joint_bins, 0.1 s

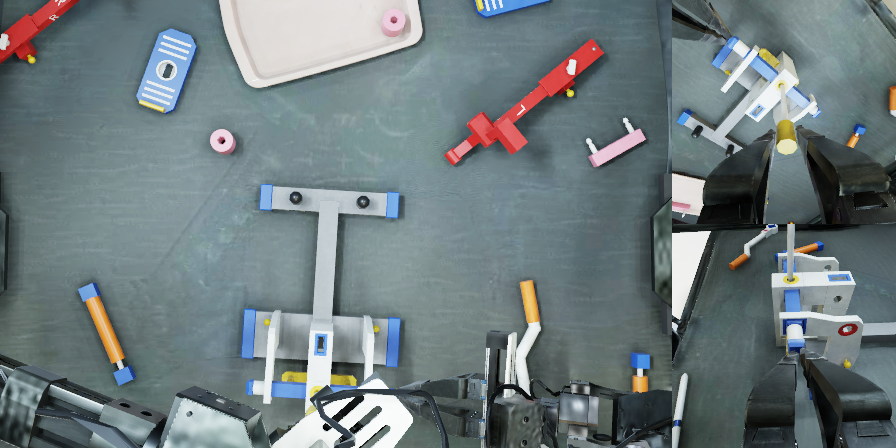R joints 40 9 53 57 -53 -24, -149 -81 95, 6 94 -34, 100 -6 -1, 0. L joints -18 28 -36 0 99 30, -145 14 216, 1 0 -100, -66 75 -1, 15. Camera 3 6 871, 3 -2 -100, 0 -100 2

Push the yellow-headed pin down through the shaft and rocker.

128 128 128 128 128 128 0 128 128 128 128 128 128 0
